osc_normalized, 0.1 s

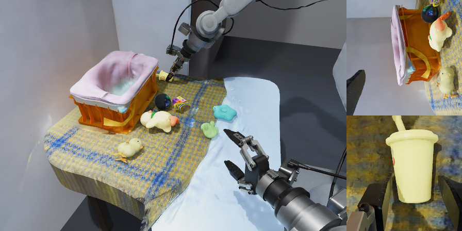R 587 -335 25, 50 0 -87, 0 -100 0, 46. L 289 169 190, 69 -70 -16, -16 7 -99, 88. Camera 291 561 601, 22 -73 -65, -96 -29 0

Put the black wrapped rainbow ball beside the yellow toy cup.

[-0.016, 0.010, 0.079, -0.002, 0.009, 0.001, 0.07, 0.000, 0.000, 0.000, 0.000, 0.000, 0.000, -0.77]
